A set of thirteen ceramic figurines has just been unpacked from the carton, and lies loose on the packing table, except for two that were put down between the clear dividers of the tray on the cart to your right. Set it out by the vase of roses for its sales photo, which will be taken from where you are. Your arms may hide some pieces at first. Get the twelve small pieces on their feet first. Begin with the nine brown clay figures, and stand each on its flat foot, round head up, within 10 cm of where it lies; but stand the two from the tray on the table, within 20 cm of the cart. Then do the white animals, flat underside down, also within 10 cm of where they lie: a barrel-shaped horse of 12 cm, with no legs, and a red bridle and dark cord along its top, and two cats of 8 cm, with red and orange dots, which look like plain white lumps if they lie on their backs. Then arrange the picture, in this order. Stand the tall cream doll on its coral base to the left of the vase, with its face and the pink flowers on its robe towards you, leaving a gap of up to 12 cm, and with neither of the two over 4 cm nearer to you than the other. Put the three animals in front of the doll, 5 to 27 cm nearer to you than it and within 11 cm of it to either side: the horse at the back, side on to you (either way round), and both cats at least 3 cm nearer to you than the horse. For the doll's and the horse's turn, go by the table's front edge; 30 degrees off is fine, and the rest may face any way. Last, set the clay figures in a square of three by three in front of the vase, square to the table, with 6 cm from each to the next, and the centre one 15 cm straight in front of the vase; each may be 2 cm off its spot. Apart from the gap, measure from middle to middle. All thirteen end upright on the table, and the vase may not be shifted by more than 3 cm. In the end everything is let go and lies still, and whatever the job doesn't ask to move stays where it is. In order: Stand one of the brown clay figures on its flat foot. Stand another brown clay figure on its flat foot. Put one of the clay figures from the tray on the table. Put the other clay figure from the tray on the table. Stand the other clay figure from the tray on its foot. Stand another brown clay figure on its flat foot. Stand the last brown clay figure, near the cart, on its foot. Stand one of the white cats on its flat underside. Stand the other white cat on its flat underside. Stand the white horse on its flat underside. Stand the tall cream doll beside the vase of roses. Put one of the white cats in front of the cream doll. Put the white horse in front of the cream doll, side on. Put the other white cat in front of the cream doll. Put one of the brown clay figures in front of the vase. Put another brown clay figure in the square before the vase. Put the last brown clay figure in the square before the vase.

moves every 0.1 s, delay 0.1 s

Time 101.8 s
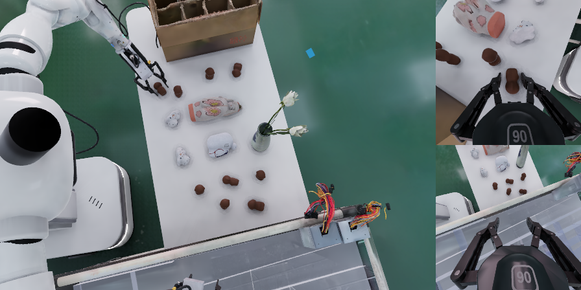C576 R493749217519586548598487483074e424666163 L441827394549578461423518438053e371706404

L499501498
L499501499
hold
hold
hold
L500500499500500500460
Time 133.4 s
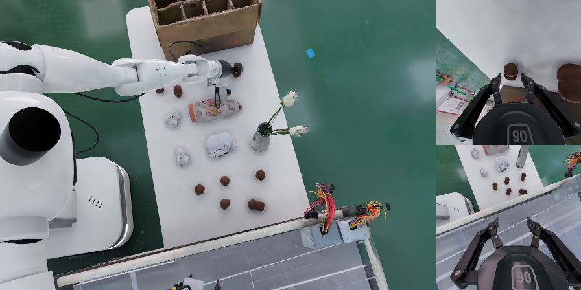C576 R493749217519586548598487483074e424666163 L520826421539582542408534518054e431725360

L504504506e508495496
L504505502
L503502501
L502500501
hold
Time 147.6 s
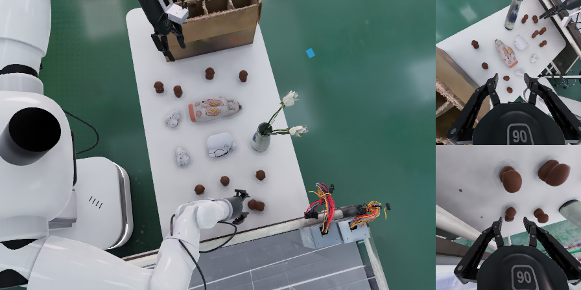C576 R531816272541590514506482598058e473690217 L466761400534584458455475414069e391659415

R502506499e495511496
R499504498
R500501498
R501500498
hold
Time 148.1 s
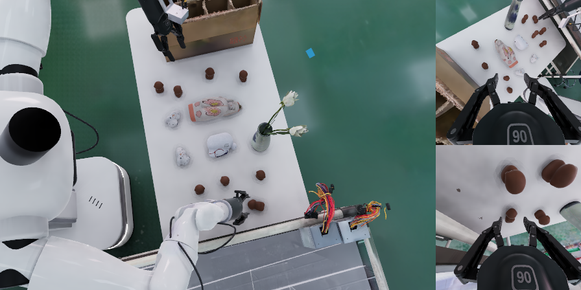C576 R531818273542590515504482598058e472693217 L465761400534584458455475414069e391659415

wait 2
R504506499499499500500
R506513499499498500500
R505516503
R503515505
R503513505
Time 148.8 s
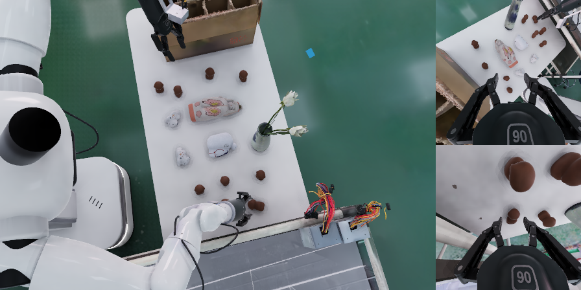C576 R534823272542590514503483599058e472696219 L465761400534584458455475414069e391659415

R502511504
R501508503
R501507504e497509502
R501508504e496509502
R500508503
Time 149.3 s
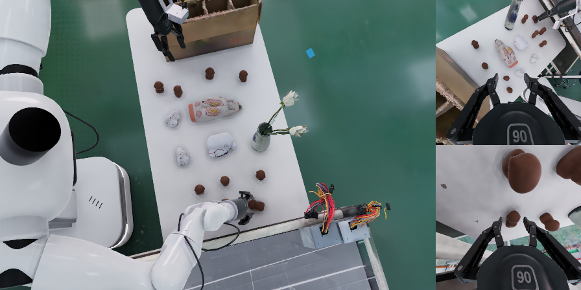C576 R536827273542590514503483599058e471699221 L465761400534584458455475414069e391659415

R501507503
R500504504
R499501503
R499500503
R499500502
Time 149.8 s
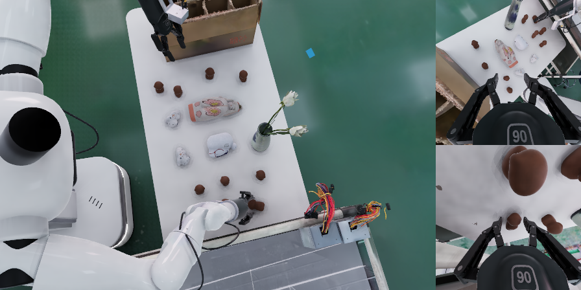C576 R536829273542590514503483599058e470701223 L465761400534584458455475414069e391659415

R499500502
R500500502
hold
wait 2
R500500500500500500460
R500500500500500500460
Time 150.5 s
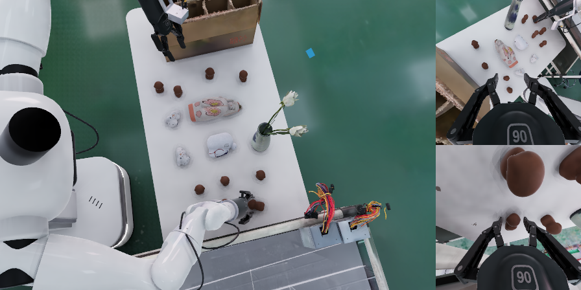C576 R536829273542590514503483598047e470701223 L465761400534584458455475414069e391659415

R500500500500500500460
R500500500500500500463
R500500500500500500463
R500500500500500500463
R500496500
R500492500
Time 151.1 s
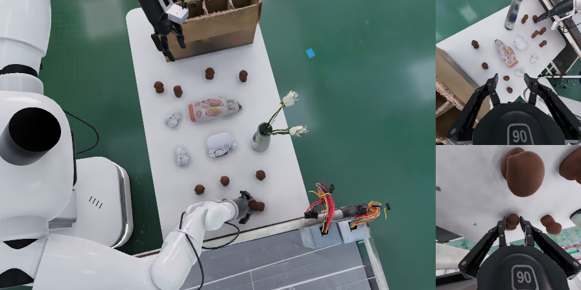C576 R536828274542590514502483599038e471700222 L465761400534584458455475414069e391659415

R500487500
R500484498
R501489499
R501496498
hold
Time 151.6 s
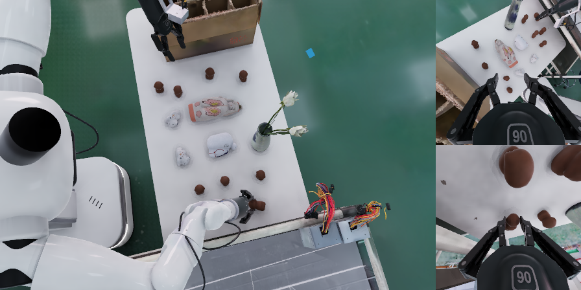C576 R536823274542590514502483599038e472697220 L465761400534584458455475414069e391659415

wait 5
R500498502503503501490
R499496504506506502490
R499493507510510504490
R499491510513512505490
R502489510514514505490
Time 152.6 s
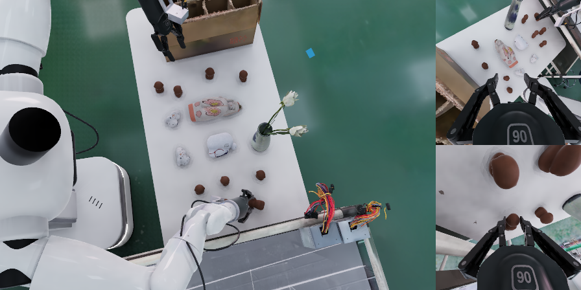C576 R535821277539589521516471594038e471697217 L465761400534584458455475414069e391659415

R503489508514514505490
R502489507514513506490
R503489505514513506490
R505489506514514505490
R505489507514514505490
